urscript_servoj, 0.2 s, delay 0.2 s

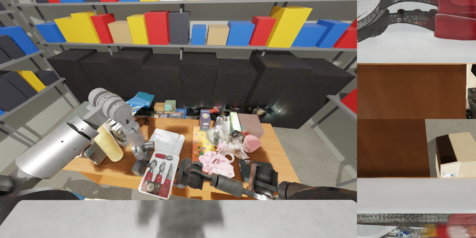R joints 123 -92 -149 -68 -153 -70 -5, 358 38 20, 11 42 -90, -97 24 0, 96. L joints -6 109 99 -94 138 8 111, 416 262 23, 0 0 -100, -97 24 0, 96. Torso joints 433. Base. Camera 58 2 928, 69 2 -72, 0 -100 -2
servoj([2.1481, -1.6017, -2.6080, -1.1905, -2.6720, -1.2138, -0.0841]) # right
rq_move(0) # right
servoj([-0.1102, 1.9035, 1.7339, -1.6457, 2.4104, 0.1376, 1.9397]) # left
rq_move(1) # left
set_torso([0.433])
set_base([0.000, 0.000, 0.0000])

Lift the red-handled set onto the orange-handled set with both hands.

servoj([2.1492, -1.6024, -2.6066, -1.1950, -2.6725, -1.2214, -0.0819]) # right
rq_move(1) # right
servoj([-0.1165, 1.9063, 1.7333, -1.6516, 2.4097, 0.1395, 1.9397]) # left
rq_move(0) # left
set_base([0.000, 0.000, -0.0004])
